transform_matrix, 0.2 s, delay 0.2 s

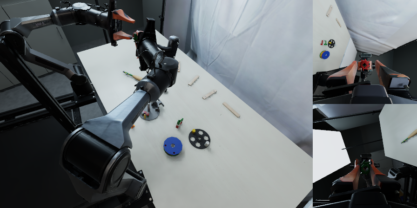R 240 34 402, 18 98 -9, -26 -4 -96, 24. L 239 107 404, 54 -84 -7, 23 7 97, 46. Camera 14 -423 688, 33 51 -79, 84 -54 1
right matrix: 0.949 -0.260 0.181 0.240 -0.199 -0.045 0.979 0.034 -0.246 -0.965 -0.094 0.402; gripper: 0.024
left matrix: 0.808 0.227 0.544 0.239 0.544 0.068 -0.836 0.107 -0.226 0.972 -0.068 0.404; gripper: 0.046

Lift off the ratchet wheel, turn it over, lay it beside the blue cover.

right matrix: 0.958 -0.222 0.181 0.237 -0.230 -0.222 0.948 0.027 -0.170 -0.949 -0.263 0.347; gripper: 0.000
left matrix: 0.834 0.234 0.500 0.223 0.505 0.045 -0.862 0.105 -0.224 0.971 -0.081 0.402; gripper: 0.047
